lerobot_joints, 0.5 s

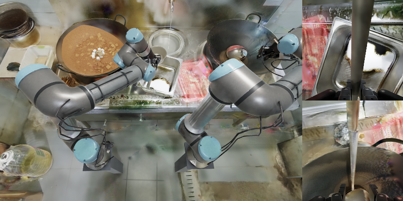R joints 34 -78 82 -99 -74 -44, 510 -687 319, 27 10 -96, 16 98 15, 42. L joints 47 -80 103 -133 -99 -48, 520 -44 236, 15 -35 -93, -4 93 -36, 15. Camera -169 -5 1086, 46 -1 -89, -2 -100 1
{"right_j1.pos": 34.5, "right_j2.pos": -77.9, "right_j3.pos": 82.2, "right_j4.pos": -98.7, "right_j5.pos": -73.9, "right_j6.pos": -44.1, "right_grip.pos": 48, "left_j1.pos": 47.4, "left_j2.pos": -79.9, "left_j3.pos": 102.5, "left_j4.pos": -133.0, "left_j5.pos": -99.4, "left_j6.pos": -47.8, "left_grip.pos": 17}

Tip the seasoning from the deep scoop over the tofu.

{"right_j1.pos": 34.5, "right_j2.pos": -77.9, "right_j3.pos": 82.2, "right_j4.pos": -98.7, "right_j5.pos": -73.9, "right_j6.pos": -44.1, "right_grip.pos": 48, "left_j1.pos": 45.6, "left_j2.pos": -66.6, "left_j3.pos": 110.3, "left_j4.pos": -153.3, "left_j5.pos": -101.5, "left_j6.pos": -41.8, "left_grip.pos": 0}
